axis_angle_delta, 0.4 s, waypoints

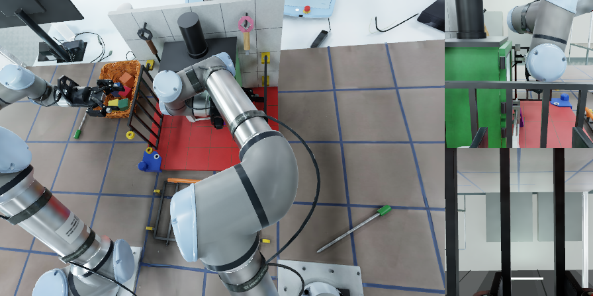R 562 -192 246, -1 -99 -12, 100 0 -1, 55. L 607 306 255, 0 -99 -13, -100 0 1, 77. Camera 160 -198 895, 37 18 -91, 7 -98 -16

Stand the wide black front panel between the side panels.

right position: 0.0 2.7 0.4; gripper: 7.7
left position: 0.0 0.0 0.0; rotation: -0.66 0.68 -0.31 0.5; gripper: 7.6
